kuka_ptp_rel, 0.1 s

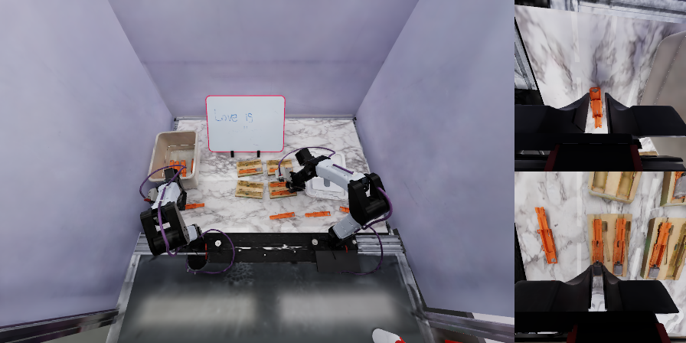R joints 24 92 56 -42 -32 -69, 245 -125 53, -7 55 -83, 99 11 -1, 19. L joints 21 73 35 -42 -22 -72, 176 409 23, 0 41 -91, 100 7 3, 33. Camera -169 40 957, 49 0 -87, -1 -100 0

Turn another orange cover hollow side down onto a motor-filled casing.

R: PTP_REL {A1 -0.34, A2 0.78, A3 0.07, A4 -0.12, A5 -0.43, A6 -0.75}
R: GRIP(0.0)
L: PTP_REL {A1 -0.25, A2 -0.06, A3 -0.05, A4 -0.11, A5 0.04, A6 0.03}
L: GRIP(13.2)
